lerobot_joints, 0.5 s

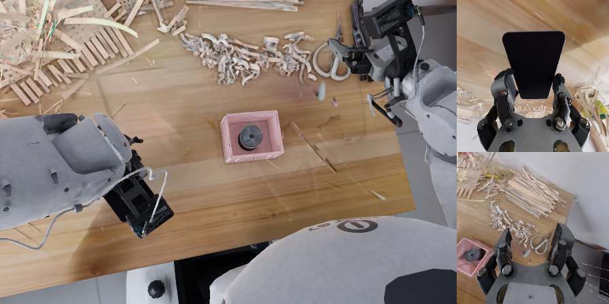R joints -97 -69 91 -130 -71 -12 52, 436 -204 203, 82 30 -48, 40 -91 12, 86. L joints -19 -39 54 -121 96 -43 -8, 253 239 64, -4 -6 -100, -46 89 -3, 72. Camera 170 173 844, 13 -18 -97, -17 -97 16
{"right_j1.pos": -96.6, "right_j2.pos": -68.9, "right_j3.pos": 91.1, "right_j4.pos": -130.1, "right_j5.pos": -71.2, "right_j6.pos": -11.9, "right_j7.pos": 51.6, "right_grip.pos": 72, "left_j1.pos": -19.4, "left_j2.pos": -38.9, "left_j3.pos": 54.2, "left_j4.pos": -121.2, "left_j5.pos": 95.9, "left_j6.pos": -42.7, "left_j7.pos": -7.6, "left_grip.pos": 60}

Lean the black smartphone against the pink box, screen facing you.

{"right_j1.pos": -103.7, "right_j2.pos": -59.1, "right_j3.pos": 91.3, "right_j4.pos": -130.7, "right_j5.pos": -74.7, "right_j6.pos": -29.4, "right_j7.pos": 29.8, "right_grip.pos": 42, "left_j1.pos": -33.8, "left_j2.pos": -43.8, "left_j3.pos": 56.7, "left_j4.pos": -118.6, "left_j5.pos": 116.8, "left_j6.pos": -31.9, "left_j7.pos": 30.0, "left_grip.pos": 25}
